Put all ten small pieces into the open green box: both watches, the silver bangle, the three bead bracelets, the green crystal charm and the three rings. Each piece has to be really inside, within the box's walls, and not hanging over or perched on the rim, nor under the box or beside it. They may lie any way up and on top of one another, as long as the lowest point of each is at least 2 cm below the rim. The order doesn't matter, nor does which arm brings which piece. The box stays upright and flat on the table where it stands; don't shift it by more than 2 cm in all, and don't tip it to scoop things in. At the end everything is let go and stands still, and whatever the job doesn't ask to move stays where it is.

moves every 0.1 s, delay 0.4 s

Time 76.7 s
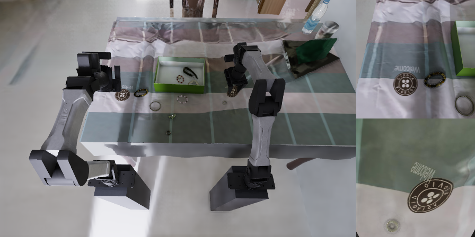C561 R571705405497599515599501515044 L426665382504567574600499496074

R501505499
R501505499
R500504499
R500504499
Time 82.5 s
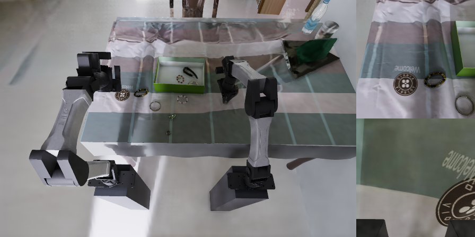C561 R562721397499600509599500514016 L426665382504567574600499496074

R446444540521502509490
R439453542524502512490
R432469543527502515490
R428478544528502517490
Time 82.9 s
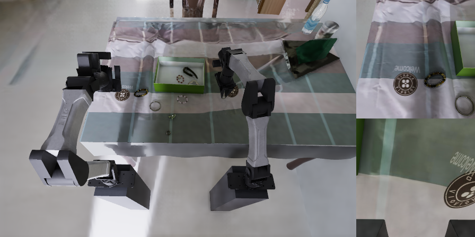C561 R555706400498600510599500516016 L426665382504567574600499496074

R430494537525502516490
R434499532524502516490
R442507531521503514490
R449512530518503511490
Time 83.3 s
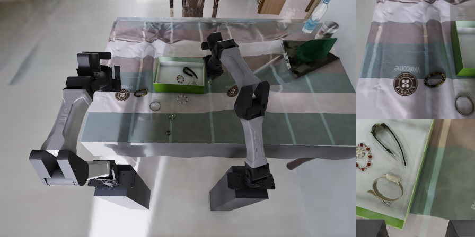C561 R535693416486591540598507519016 L426665382504567574600499496074

R462521530512503507490
R473541527504504503490
R484549522499504500490
R488536523500503501490
